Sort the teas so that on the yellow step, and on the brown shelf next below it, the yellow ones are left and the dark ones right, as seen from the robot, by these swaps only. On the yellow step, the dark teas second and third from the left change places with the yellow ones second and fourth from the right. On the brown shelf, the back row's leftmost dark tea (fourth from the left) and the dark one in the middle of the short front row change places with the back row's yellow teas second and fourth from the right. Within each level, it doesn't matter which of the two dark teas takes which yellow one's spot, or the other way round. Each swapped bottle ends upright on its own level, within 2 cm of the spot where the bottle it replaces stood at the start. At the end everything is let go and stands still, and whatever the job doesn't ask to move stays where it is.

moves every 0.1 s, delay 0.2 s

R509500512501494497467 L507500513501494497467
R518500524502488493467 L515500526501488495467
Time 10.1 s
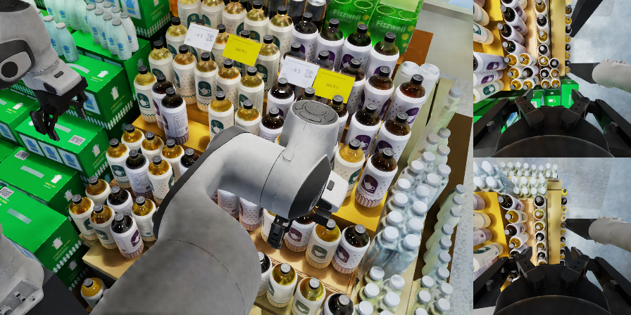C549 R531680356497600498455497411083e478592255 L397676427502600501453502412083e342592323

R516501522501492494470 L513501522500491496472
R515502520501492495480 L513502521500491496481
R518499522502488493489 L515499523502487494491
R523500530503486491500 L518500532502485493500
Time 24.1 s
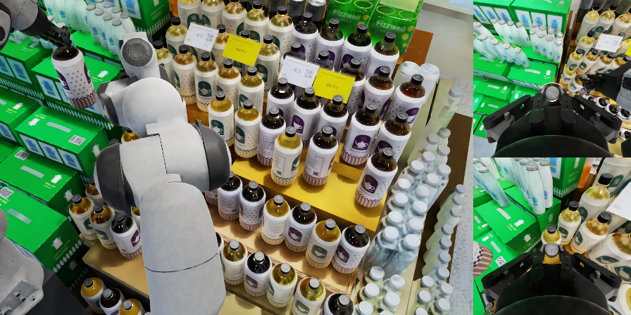C549 R433689501481571568596500527029e476624352 L384647481512582556598500478028e350588332

R513511514500502500490
R509507508
R506508506
R505509505
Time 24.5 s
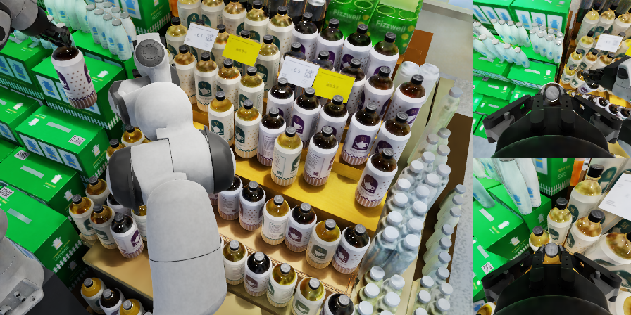C549 R439693507483571569597500524029e477631357 L384647481512582556598500478028e350588332

R507510506500501500490
R508509506
R505507504
R504506504
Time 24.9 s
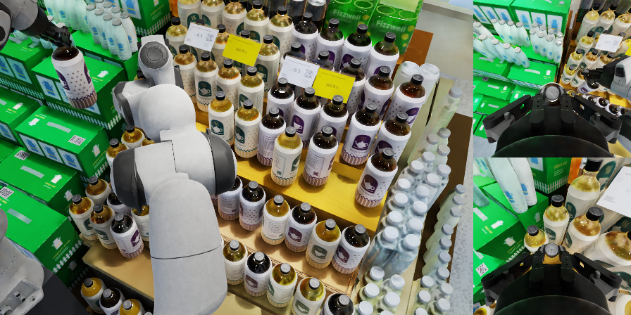C549 R441696509484571569597500523029e478633358 L384647481512582556598500478028e350588332

R503508503
R502509502500501500490
R500507501
R500504501
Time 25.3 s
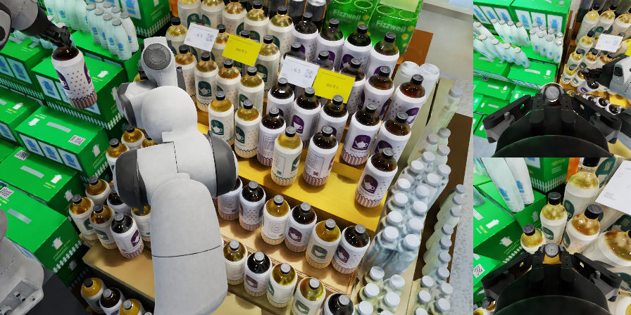C549 R442698510484571569597500523029e478635358 L384647481512582556598500478028e350588332

R500503500
R501503501
R501503501
R501503500
R501503500
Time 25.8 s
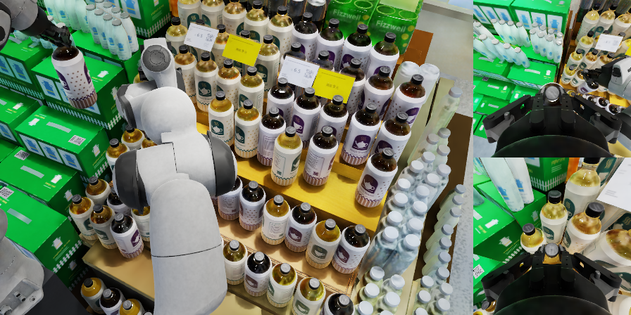C549 R442698510484571569597500522029e478635359 L384647481512582556598500478028e350588332

R501503499
R501503499
R501502499499500500524
R501502499499500500524
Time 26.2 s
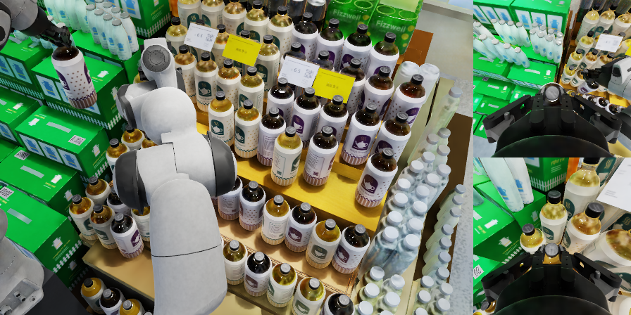C549 R442698510484571569598500522029e478635359 L384647481512582556598500478028e350588332

R506487483498500500524
R510471468498500500516
R512471458495500499507
R511485460492500499500
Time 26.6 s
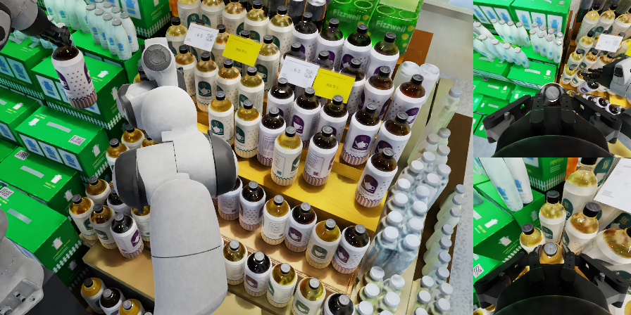C549 R445691503485572568598500522052e480627354 L384647481512582556598500478028e350588332

R510501468491501499500
R509501473493501499500
R507498476494500499500
R502499485496500500500
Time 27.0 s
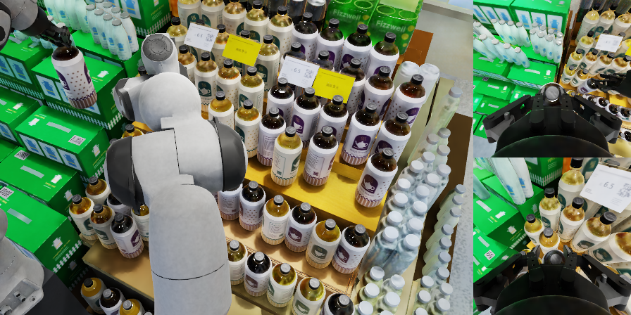C549 R449689492487578561598500521052e482615347 L384647481512582556598500478028e350588332

R503501489
R503502489498500500500
R502501489
R501500491
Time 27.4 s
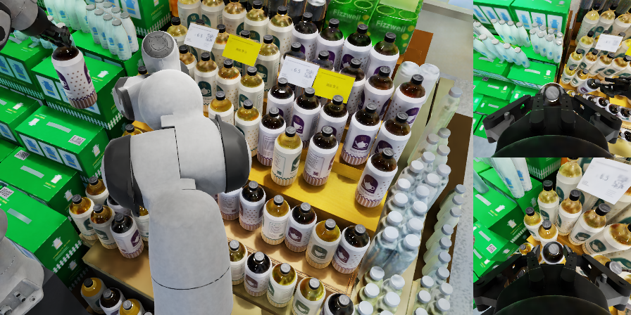C549 R451689486488581558598500520052e483610343 L384647481512582556598500478028e350588332

R501501492498500500500
R502501491
R502500491
R502500491
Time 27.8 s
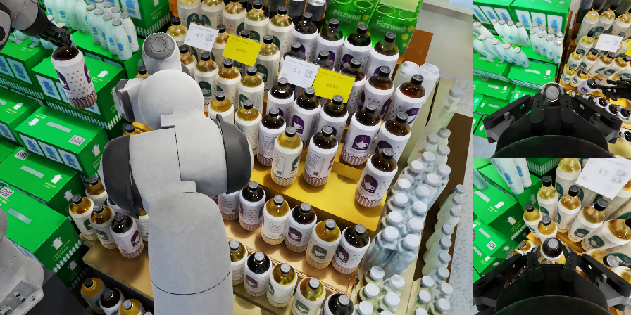C549 R452689484489581557598500520052e484608341 L384647481512582556598500478028e350588332

R501502491
R500501494
R499500497
hold
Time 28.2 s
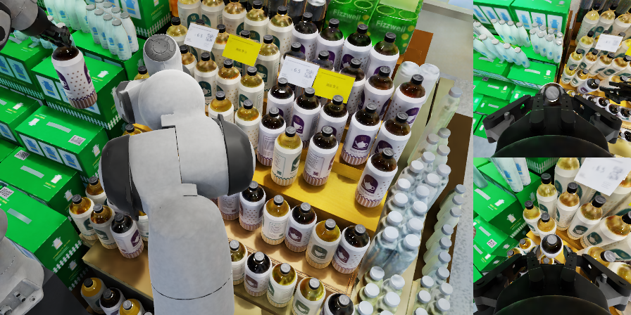C549 R453689481489582557598500520052e484606339 L384647481512582556598500478028e350588332

hold
R498501499
R499501499
hold
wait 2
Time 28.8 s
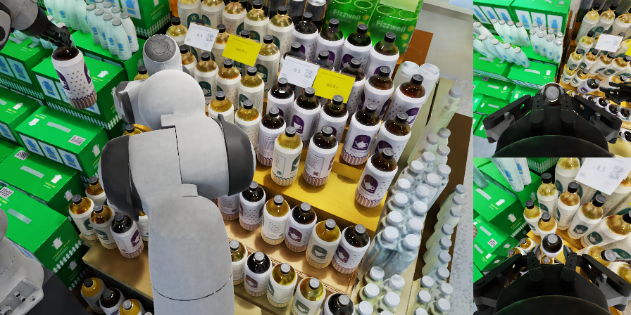C549 R453689481488582557598500520052e485606339 L384647481512582556598500478028e350588332

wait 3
R498510510
R497520521
R495528531
R497517522
